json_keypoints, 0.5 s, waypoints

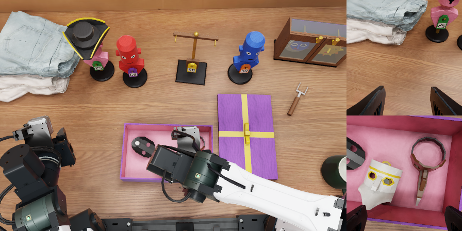R 173 -3 141, 37 5 -93, 6 -100 -3, 69. L 234 320 204, 81 15 -57, 19 -98 1, 42. Camera 34 33 899, 33 -1 -94, -2 -100 0
{"right": {"points": [128.7, -8.9, 251.9, 170.5, 41.4, 141.8, 175.7, -47.9, 139.3]}, "left": {"points": [137.0, 301.5, 272.0, 240.2, 289.7, 204.3, 228.3, 350.4, 204.0]}}

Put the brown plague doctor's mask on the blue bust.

{"right": {"points": [140.8, -27.0, 204.5, 176.4, 2.2, 88.9, 168.3, -63.0, 88.6]}, "left": {"points": [136.8, 301.4, 271.8, 240.0, 289.4, 204.1, 228.2, 350.3, 203.8]}}
